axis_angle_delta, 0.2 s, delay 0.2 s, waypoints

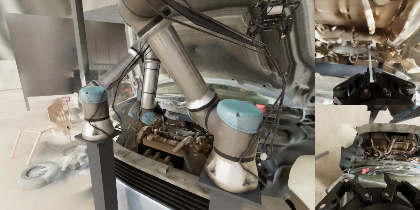R 372 -362 427, 48 -1 -88, 0 100 -1, 88. L 563 230 -51, 76 -8 -64, 0 99 -13, 11. Camera -471 -297 346, 84 47 -26, 49 -87 0

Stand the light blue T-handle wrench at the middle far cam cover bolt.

left position: -0.1 -0.8 0.0; rotation: 1.00 0.05 0.00 3.9; gripper: 0.0
